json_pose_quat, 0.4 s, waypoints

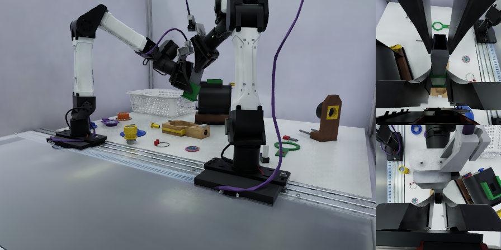R 309 0 257, 0 77 -64, 100 1 1, 21. L 307 22 176, 2 -93 -37, -100 -5 5, 32. Camera -598 -497 284, 83 50 -23, 51 -86 0
{"right": {"position": [0.309, 0.000, 0.257], "rotation": [0.300, -0.636, -0.644, -0.301], "gripper": 0.021}, "left": {"position": [0.307, 0.022, 0.176], "rotation": [0.404, 0.609, -0.560, 0.391], "gripper": 0.032}}

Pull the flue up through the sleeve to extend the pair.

{"right": {"position": [0.292, 0.000, 0.264], "rotation": [0.332, -0.636, -0.636, -0.285], "gripper": 0.000}, "left": {"position": [0.314, 0.023, 0.172], "rotation": [0.383, 0.594, -0.578, 0.408], "gripper": 0.068}}
